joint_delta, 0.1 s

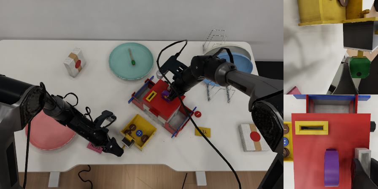R joints 20 111 -68 13 35 -41, 371 -134 142, 17 21 -96, 77 -63 0, 15. L joints -18 127 -43 -72 52 88, 174 69 63, -38 -68 -63, -44 -47 77, 43. Camera -2 1 854, 44 -2 -90, -1 -100 2

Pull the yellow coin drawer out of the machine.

R500489493495517507485 L501496499509496489501
